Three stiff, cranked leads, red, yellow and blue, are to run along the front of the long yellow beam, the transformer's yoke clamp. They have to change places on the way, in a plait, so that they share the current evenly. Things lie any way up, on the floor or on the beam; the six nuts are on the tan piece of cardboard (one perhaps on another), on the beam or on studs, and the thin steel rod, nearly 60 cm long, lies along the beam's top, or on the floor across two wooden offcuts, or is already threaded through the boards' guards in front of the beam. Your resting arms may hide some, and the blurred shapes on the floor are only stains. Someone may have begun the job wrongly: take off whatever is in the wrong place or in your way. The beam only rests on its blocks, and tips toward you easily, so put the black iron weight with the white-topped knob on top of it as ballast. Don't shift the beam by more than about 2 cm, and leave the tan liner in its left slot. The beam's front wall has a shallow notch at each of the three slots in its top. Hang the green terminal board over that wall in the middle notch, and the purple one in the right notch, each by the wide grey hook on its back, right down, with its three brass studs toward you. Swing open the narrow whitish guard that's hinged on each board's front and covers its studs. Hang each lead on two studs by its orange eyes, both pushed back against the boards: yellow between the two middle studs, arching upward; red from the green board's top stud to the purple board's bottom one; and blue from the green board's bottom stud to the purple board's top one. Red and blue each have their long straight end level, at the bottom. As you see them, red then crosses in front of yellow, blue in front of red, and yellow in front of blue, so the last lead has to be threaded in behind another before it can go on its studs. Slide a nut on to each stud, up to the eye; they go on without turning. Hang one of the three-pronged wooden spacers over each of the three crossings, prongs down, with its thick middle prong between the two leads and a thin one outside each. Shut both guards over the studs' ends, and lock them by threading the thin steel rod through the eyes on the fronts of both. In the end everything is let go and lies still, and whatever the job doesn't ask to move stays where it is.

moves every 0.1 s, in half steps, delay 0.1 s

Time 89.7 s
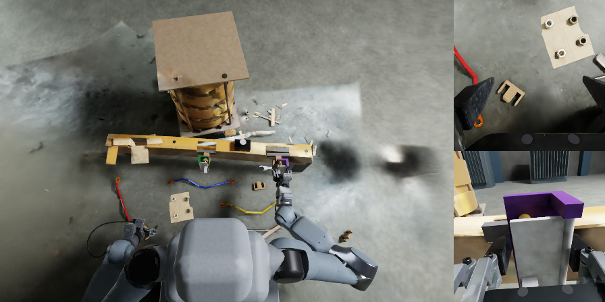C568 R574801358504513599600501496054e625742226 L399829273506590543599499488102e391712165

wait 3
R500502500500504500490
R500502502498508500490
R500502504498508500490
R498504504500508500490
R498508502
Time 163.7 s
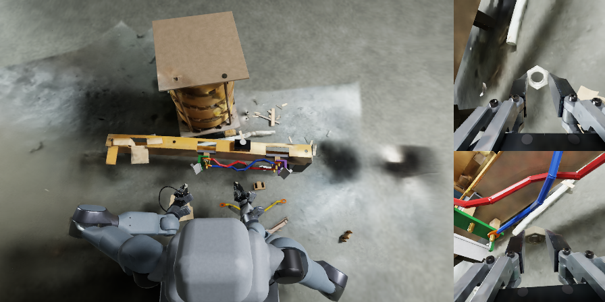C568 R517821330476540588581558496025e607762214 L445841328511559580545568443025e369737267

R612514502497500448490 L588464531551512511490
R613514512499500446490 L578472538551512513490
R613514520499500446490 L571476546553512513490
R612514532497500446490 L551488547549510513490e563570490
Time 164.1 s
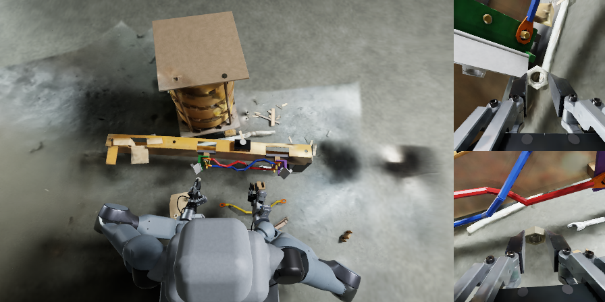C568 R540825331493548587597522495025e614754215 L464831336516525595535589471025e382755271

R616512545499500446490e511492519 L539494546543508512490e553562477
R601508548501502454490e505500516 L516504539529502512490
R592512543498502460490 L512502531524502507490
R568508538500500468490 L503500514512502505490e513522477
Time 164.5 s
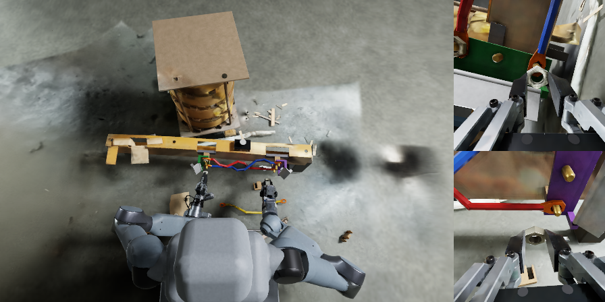C568 R562828339511549586599487495025e617752219 L473829345521499598528596495025e393766270

R552504531501502476490 L498506502e496516466
R525504515501502488490 L490506497
R506502504 L496502498
hold
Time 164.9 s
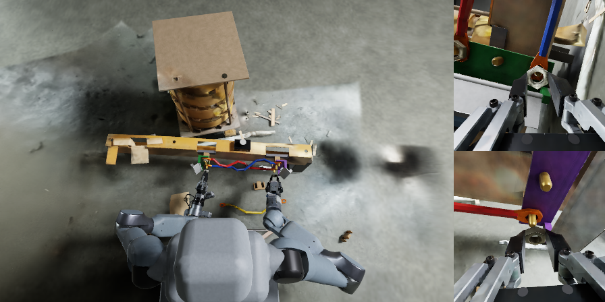C568 R571829344518547587596473495025e618752222 L473829346522496598527596498025e394768267

L498502498
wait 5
R500498508498498502490 L504502508502498500490
R499496516 L507504516504498498490
R501492524 L507502520
R501494524 L503502522e503510482
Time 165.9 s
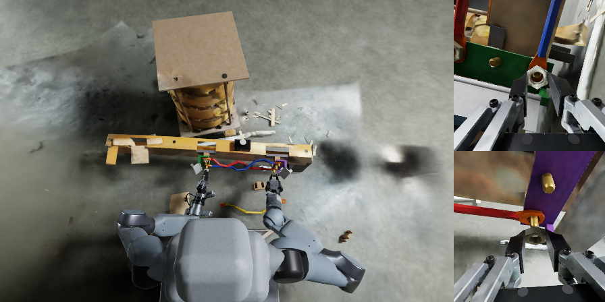C568 R570829345517548586596474496025e618752223 L474830348521495598527596500025e395769266

R501498514 L501500516e497510476
R501500512 L495502514
R501500516 L499502514
R503496520 L499502518
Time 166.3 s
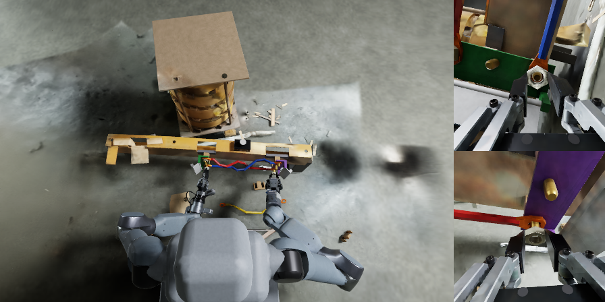C568 R570829348517548586596474496025e617753224 L474829351521494598527596500025e396770264

R501492522 L499502520e501504490
R501492522 L499502520e501506486
R501492520 L497502516
R501492512 L497502514
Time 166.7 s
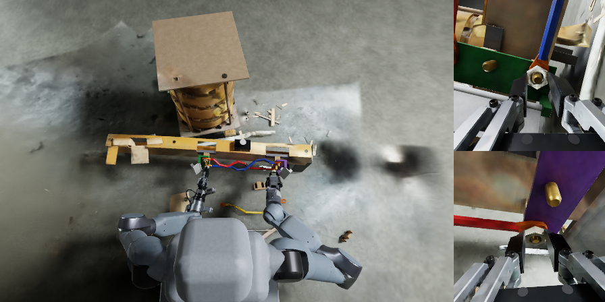C568 R570829351517549586596474496025e616755225 L474829353521494597527596500025e396771263

R502492508 L497502514
R500492506 L497502514
R500492506 L497502514
R500492506 L497502514
R500492506 L497502514
R500492506 L497502514
R500492506 L497502514
R500492504 L497502514
R500494504 L497502514
R500494504 L497502514
R500494504 L497502514
R500494504 L497502514
R500494504 L497502514
R500494504 L497502514
R500494504 L497502514
R500494504500500500516 L497502514
R500496504500500500516 L497502514
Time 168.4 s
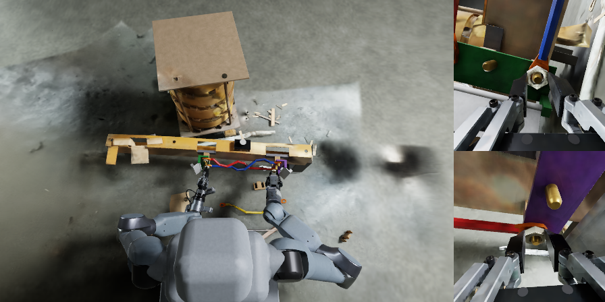C568 R570829351517549586596474496026e616755226 L474829353521494597527596500025e396771262

R502496504502500500512 L497502514
R500498504 L497502514
R500498504 L497502514
R498498504 L497502514
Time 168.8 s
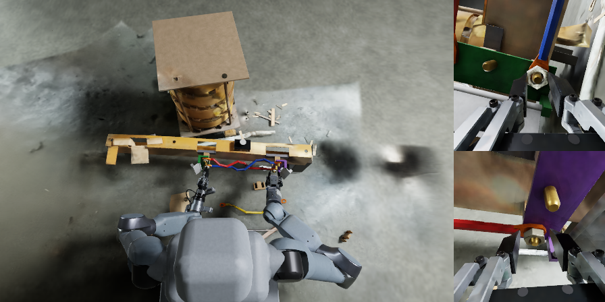C568 R571829352517549586596474496038e616755225 L474829353521494597527596500025e396771262

R497490490 L497502514
R493482478 L497502514
R491476455 L497502514
R490486433 L497502514
R489496443494498500500 L497502514
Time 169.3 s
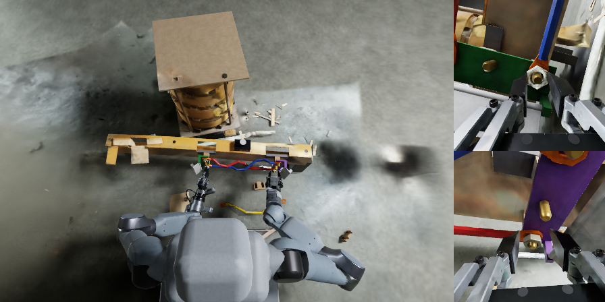C568 R570823349517546587596474495039e618753224 L474829353521494597527596500025e396771262

R492504461 L497502514
R499510476 L497502514
R501514484 L497502514
R503514486 L497502514
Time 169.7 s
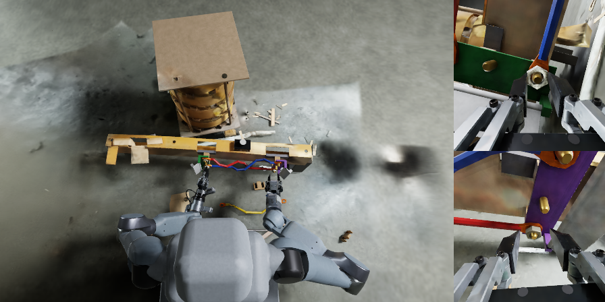C568 R568820343516546587597475495039e620749222 L474829353521494597527596500025e396771262

R501514486 L497502514
R501516486 L497502514
R501516486 L497502514
R503514490 L497502514
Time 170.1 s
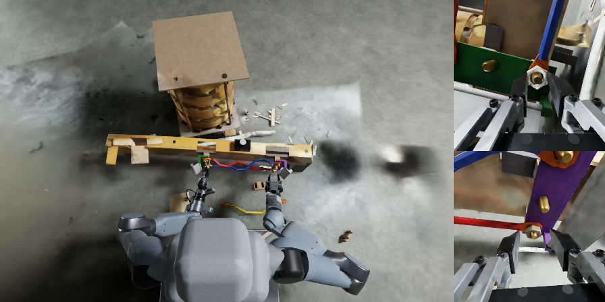C568 R568821343516547587597474496039e620749222 L474829353521494597527596500025e396771262

R502510494 L497502514
R500506496 L497502514
R500504498 L497502514
L497502514
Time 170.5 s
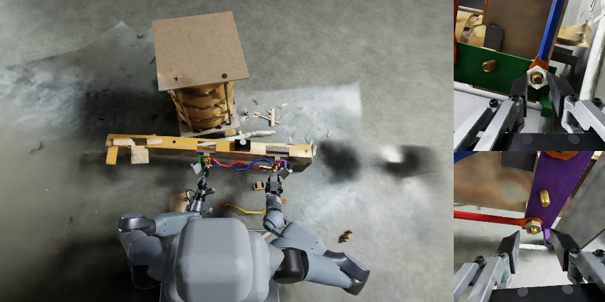C568 R568822342517548586596474496039e620748222 L474829353522494597527596500025e396771262

L497502514
L497502514
L497502514
L497502514
L498502502
L496502494
L497502488
L497502490
L499502488e495506476
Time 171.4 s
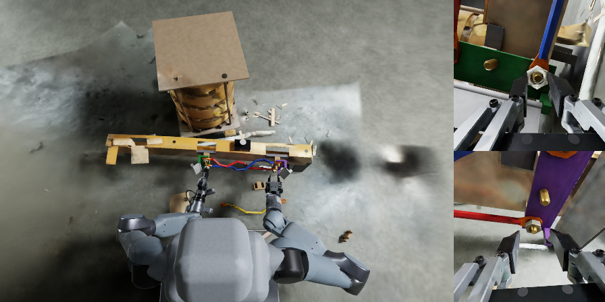C568 R569822342517548586596474496039e620748222 L474829352521494598527596500025e396772261

L499502486e494506472
L495504484
L497502486
L499500488
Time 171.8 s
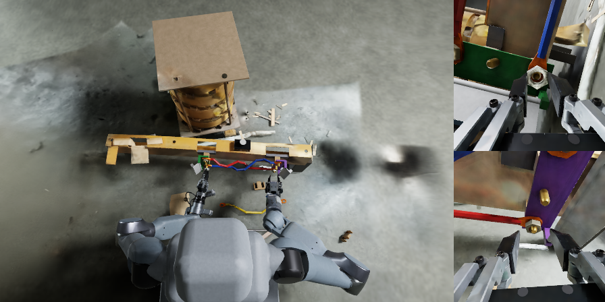C568 R569822342517548586596474496039e620748222 L474830349521494598527596500025e395772258

L500498492
Le499502488
Le499502488
hold
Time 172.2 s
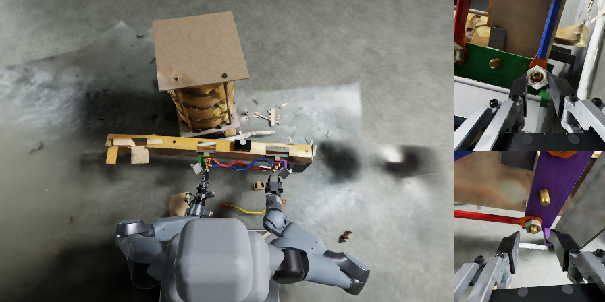C568 R569822342517548586596474496039e620748222 L474830348521494598527596500025e395773256

hold
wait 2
L500500506500504500490
L499500510502506500490
L499498518
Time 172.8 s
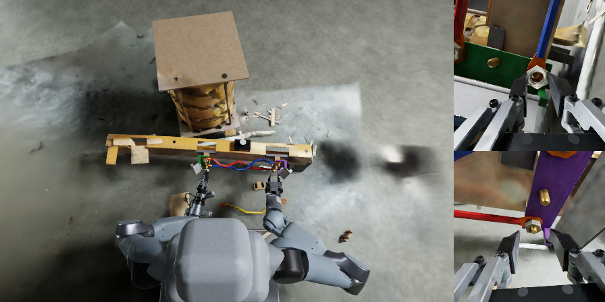C568 R569822342517548586596474496039e620748222 L474830348522494597527596499025e395772256

L501500522
L501500516
L499502516e504506492
L499502516e505506490
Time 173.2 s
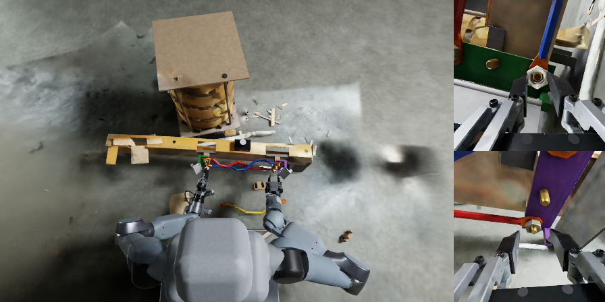C568 R569822342517548586596474496039e620748222 L474829350524493597527596500025e395772258

L499502516
L499502516
L499502518
L499502520
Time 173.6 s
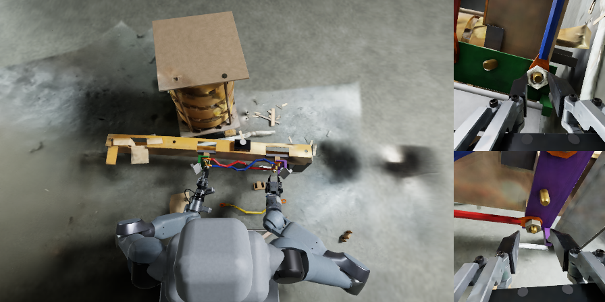C568 R569822342517548586596474496039e620748222 L474829353524493597527596500025e395773257

L499502518
L499502518
L499502518
L499502518
L499502518
L499502518
L499502518
L499502518
L499502518
L499502518
L499502518
L499502518
L499502518
L498502506
L496502496
L497502490
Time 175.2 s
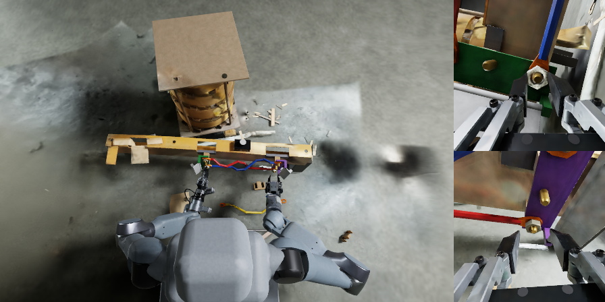C568 R569822342517548586596474496039e620748222 L474829353524493597527596501025e395773257

L497502490
L499502488
L499502486
L499504484
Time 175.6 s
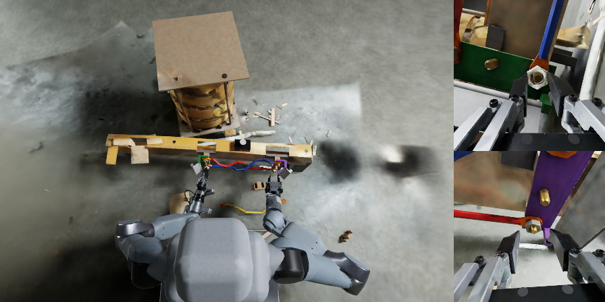C568 R569822342517548586596474496039e620748222 L474829351523493597527596500025e395773255

L499504484e497504478
L499504484e497504476
L494502492
hold
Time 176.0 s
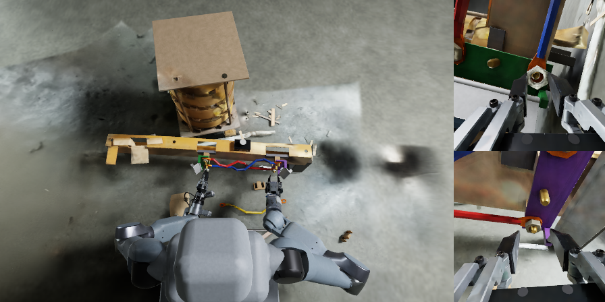C568 R569822342517548586596474496039e620748222 L474830348523493597527596500025e395773253

hold
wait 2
L502500504
L502500506502502500490
L501500514
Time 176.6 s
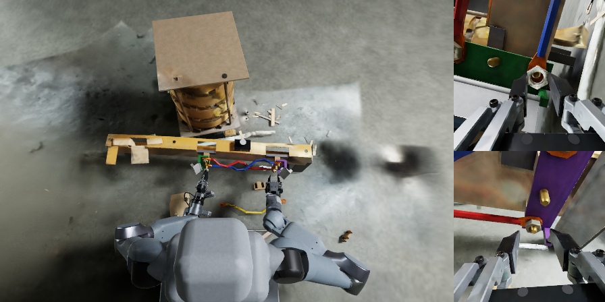C568 R569822342517548586596474496039e620748222 L473830348523493597527596500025e394773252

L501498522
L503498520
L503496524
L502496530
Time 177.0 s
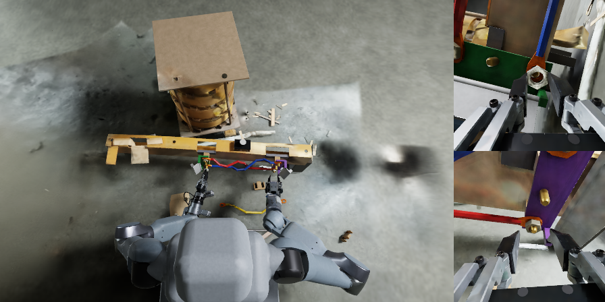C568 R569822342517548586596474496039e620748222 L473830349525493597527596501025e394773253

L504496536
L504496542
L503496546
L503496550
L505496550
L505496550e513506511
L503496548e513506511
L503496548
L503496548
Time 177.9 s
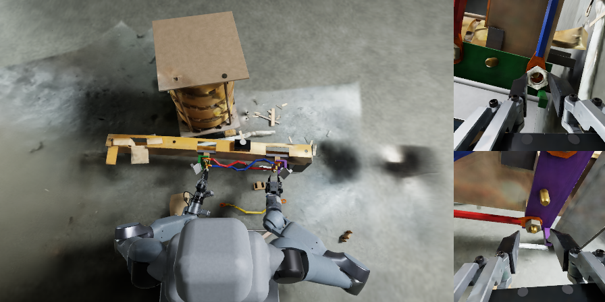C568 R569822342517548586596474496039e620748222 L473830349526493596526596500025e394773252

L503496548
L503496546
L503496546
L503496546
L503496546
L503496546
L503496544
L503496544
L503496544
L503496544
L503496544
L503496544
L500500500500500500490
hold
L498500494
L500500494
L500500496
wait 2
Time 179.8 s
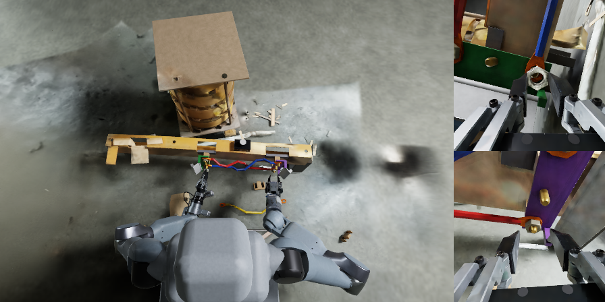C568 R569822342517548586596474496039e620748222 L473831349525493596526596500025e394773252

L502494498
L502490498
L502494504
L501498512
L501500512
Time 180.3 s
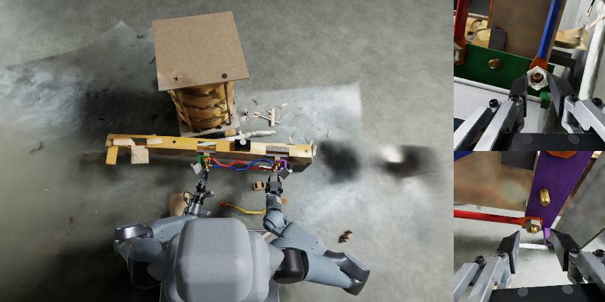C568 R569822342517548586596474496039e620748222 L474829349525493596526596500025e394773252

L501498514
L503500516
L503498514
L501498514
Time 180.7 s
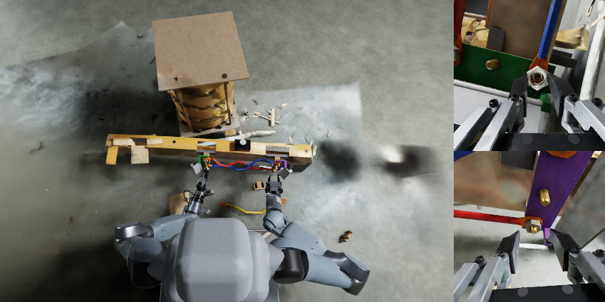C568 R569822342517548586596474496039e620748222 L474829351525493596526597500025e394773253

L501500516
L501500514
L500500508
L500500504
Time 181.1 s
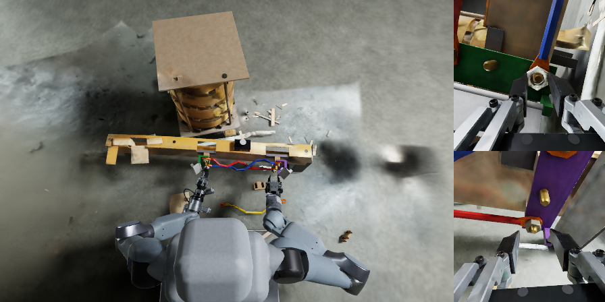C568 R569822342517548586596474496039e620748222 L474829353525493596526597501025e395773254

L500500504
hold
hold
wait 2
R493514484500490496500 L500500500500500500516
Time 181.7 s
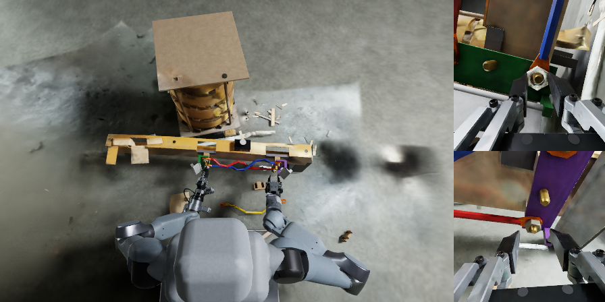C568 R569822342517548586596474496039e620748222 L474829353525493596526596500025e395773254

R486530467499480490500 L500500500500500500516
R481560441495468484500 L500500500500500500513
R476570429497458482500
R477582419495454480500
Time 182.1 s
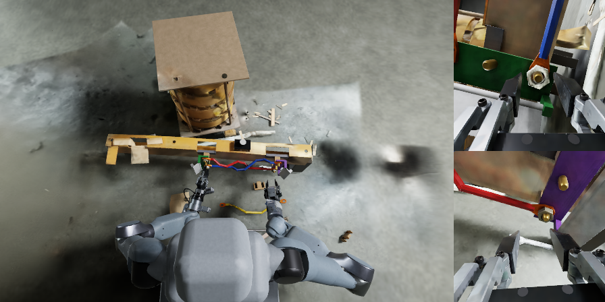C568 R564828335504546588593466513039e623743222 L474829353525493596526596500039e395773254

R477584417493452478500
R477582417495450476500 L499500488
R479582419495452476500 L495502476
R481582419495452478500 L490504457
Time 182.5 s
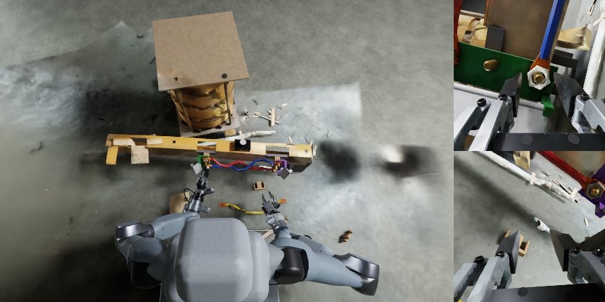C568 R557844319480549585576453545039e626738223 L474829352525492596527596501040e395773253

R478576425497452478500 L487508447
R482578425497452476500e494512498 L490508457
R476576425497452478500 L494506472
R480570433497460482500 L497500488e497502480
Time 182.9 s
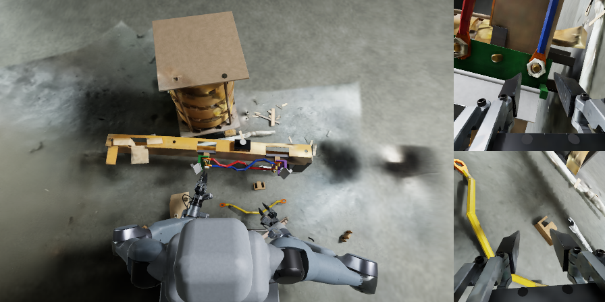C568 R552860302459556572546444569039e626739224 L472830345525493597527596500040e393773250

R483560443497466484500 L498500492e499502482
R484544459499474488500 L496502496
R488534469498480492500
R493518486500490496500
